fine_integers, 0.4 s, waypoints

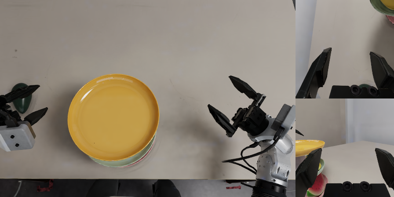R 294 -192 218, 54 77 35, 82 -57 -2, 81. L 269 214 187, 73 -52 -44, -55 -7 -83, 58. Camera 89 -42 685, 37 2 -93, 6 -100 0
29363,-19189,21786,-12986,-6590,-18434,8098,26873,21383,18701,-15226,19137,-14575,5756

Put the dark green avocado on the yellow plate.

29367,-19186,21775,-13004,-6612,-18432,8217,30608,25149,14579,-20965,12935,-15334,7276
